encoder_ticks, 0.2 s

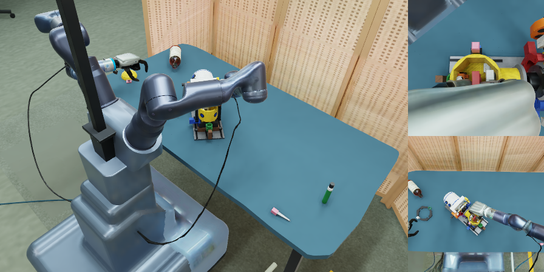R joints 63 -77 30 -84 -6 -1 -81, 412 -8 131, -37 24 -90, 62 78 -5, 10, tips -9 95 111, -27 106 144, -30 77 98, -43 78 81, -58 81 72. L joints -14 -72 3 -93 77 79 8, 339 374 127, 37 -45 -81, 93 13 35, 55, tips -2 84 128, 14 127 150, 17 78 90, 32 83 76, 51 85 69. Camera -399 -758 994, 52 50 -69, 70 -71 1
2767,1174,2384,1094,1974,2033,1126,10,-9,95,111,-27,106,144,-30,77,98,-43,78,81,-58,81,72,1889,1230,2079,993,2921,2952,2136,55,-2,84,128,14,127,150,17,78,90,32,83,76,51,85,69

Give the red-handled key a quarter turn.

2771,1179,2367,1004,2003,2191,1152,0,-9,95,111,-27,106,144,-30,77,98,-43,78,81,-58,81,72,1889,1230,2079,993,2921,2952,2136,60,-2,84,127,15,126,150,17,78,90,32,83,76,51,85,69
